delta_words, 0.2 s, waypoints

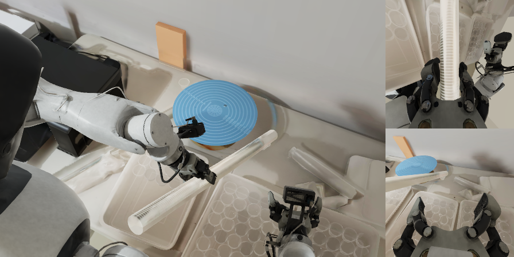R 270 890 432, 18 24 95, 98 0 -18, 120. L 33 867 468, 56 83 -5, 79 -55 -29, 40. Camera 1108, 0 81 59, 100 0 0

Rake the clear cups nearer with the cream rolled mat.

R right 0 tipaway 0 L left 32 up 5 away 13 cw 5 tipleft 1 close 40
